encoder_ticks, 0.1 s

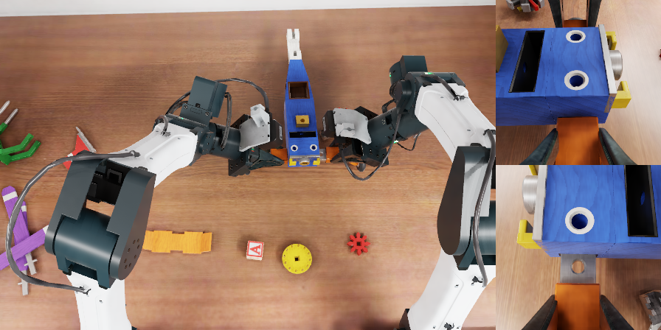R joints -2 117 81 -59 -39 -93, 358 -153 80, -5 64 -77, 100 1 -5, 26. L joints -21 118 71 -14 54 53, 357 -38 80, -4 -86 -51, -100 1 6, 26. Camera 24 20 904, 36 0 -93, -3 -100 -1
2023,3375,2967,1375,1602,988,26,1803,3395,2850,1891,2661,2649,26

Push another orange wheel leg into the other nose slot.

2045,3371,2963,1389,1605,1019,0,1803,3395,2850,1891,2663,2649,0
